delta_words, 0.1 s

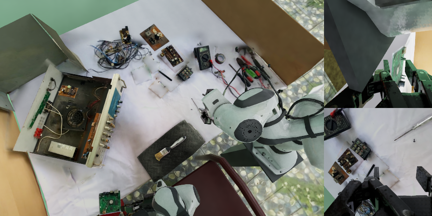R 179 768 270, -13 84 52, -17 50 -85, 60. L -165 953 -173, -88 42 -22, -41 -91 -10, 29. Camera 972, 0 95 30, 100 0 0

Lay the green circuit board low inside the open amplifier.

R right 0 tipaway 0 close 1 L left 15 down 8 near 3 tipaway 0 open 1
